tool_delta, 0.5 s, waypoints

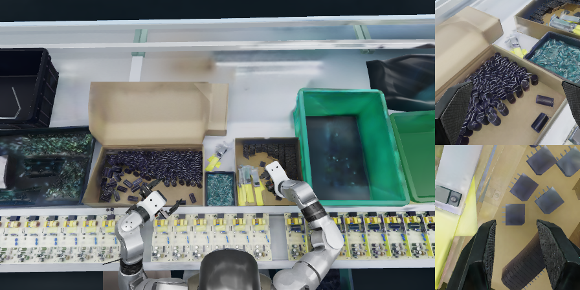R 190 972 258, -21 91 36, 88 1 47, 34. L -155 835 202, 58 43 69, 67 24 -70, 82. Camera 1006, -1 92 39, 100 1 0

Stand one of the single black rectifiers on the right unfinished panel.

R499501520500498501499 L500500500
